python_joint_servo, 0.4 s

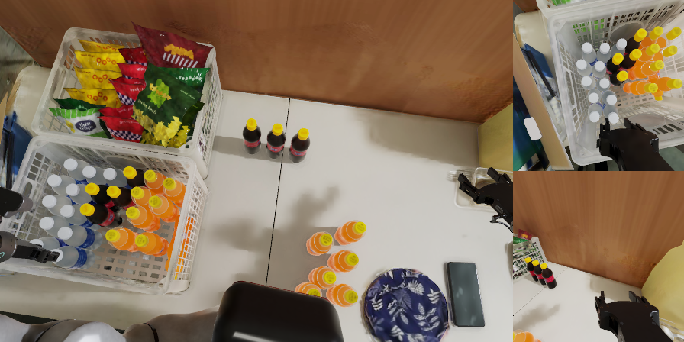R joints 6 88 -49 -82 -104 -79 129, 430 -427 265, 77 29 -57, 37 -93 3, 64. L joints 100 4 55 106 27 33 -125, 103 496 216, 1 1 -100, -18 -98 -1, 42. Camera 127 21 1008, 30 5 -95, 18 -98 0
right.servo_j([0.112, 1.544, -0.850, -1.425, -1.811, -1.381, 2.244])
right.gripper.move(0.064)
left.servo_j([1.743, 0.073, 0.961, 1.844, 0.469, 0.582, -2.174])
left.gripper.move(0.042)

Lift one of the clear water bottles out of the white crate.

left.servo_j([1.840, 0.159, 0.945, 1.842, 0.322, 0.495, -2.052])
left.gripper.move(0.043)
